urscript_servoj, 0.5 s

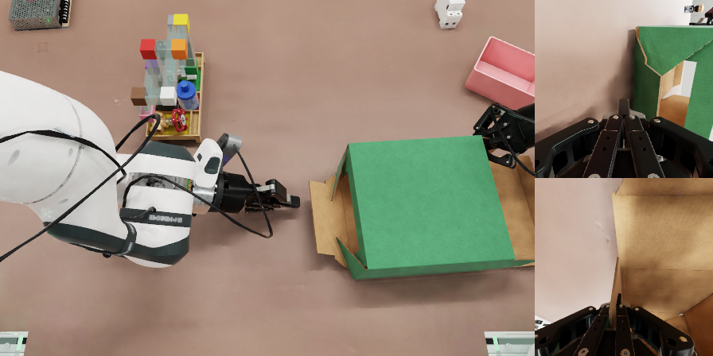R joints 46 12 -46 -148 74 129 23, 408 -403 76, 3 64 -77, -100 -4 -8, 4. L joints -60 37 6 -122 -138 130 72, 310 -67 39, 3 -90 -44, 0 -44 90, 0. Camera 20 -6 834, 40 -1 -92, -1 -100 1
servoj([0.7950, 0.2068, -0.7954, -2.5791, 1.2931, 2.2430, 0.4077]) # right
rq_move(243) # right
servoj([-1.0462, 0.6431, 0.1120, -2.1331, -2.4104, 2.2705, 1.2591]) # left
rq_move(254) # left

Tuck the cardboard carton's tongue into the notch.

servoj([0.7950, 0.2068, -0.7954, -2.5791, 1.2930, 2.2424, 0.4068]) # right
rq_move(254) # right
servoj([-1.0436, 0.6256, 0.1132, -2.1617, -2.4717, 2.2427, 1.3297]) # left
rq_move(255) # left
